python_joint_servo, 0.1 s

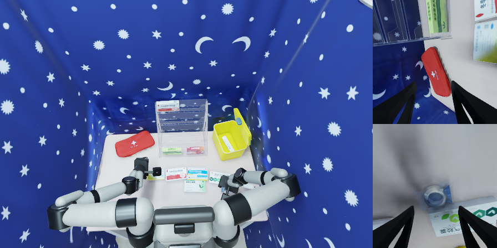R joints -75 63 -116 -103 -42 -11 -32, 244 -262 52, 1 1 -100, 43 90 1, 64. L joints -64 83 -99 -136 -11 34 3, 361 196 212, 72 -16 -68, -67 10 -74, 50. Camera -122 0 1321, 55 -3 -84, -5 -100 0
right.servo_j([-1.304, 1.094, -2.020, -1.804, -0.730, -0.187, -0.552])
right.gripper.move(0.064)
left.servo_j([-1.125, 1.450, -1.720, -2.377, -0.185, 0.601, 0.044])
left.gripper.move(0.050)

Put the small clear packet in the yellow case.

right.servo_j([-1.229, 1.052, -2.007, -1.749, -0.746, -0.155, -0.526])
right.gripper.move(0.065)
left.gripper.move(0.049)
